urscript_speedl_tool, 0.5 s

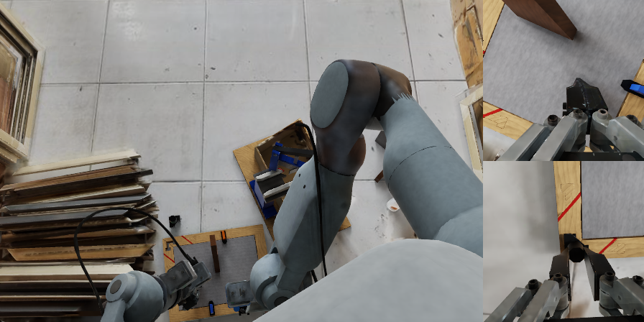R 62 1148 110, 1 100 0, -14 0 99, 16. L -97 1160 146, 31 93 21, 54 1 -84, 0. Camera 1190, 0 93 37, 100 0 0

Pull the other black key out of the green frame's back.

speedl(in_tool([-0.002, 0.001, -0.028, 0.00, 0.00, 0.00]), a=5) # right
rq_move(255) # right
speedl(in_tool([-0.001, 0.001, 0.000, -0.01, 0.00, 0.00]), a=5) # left
rq_move(255) # left
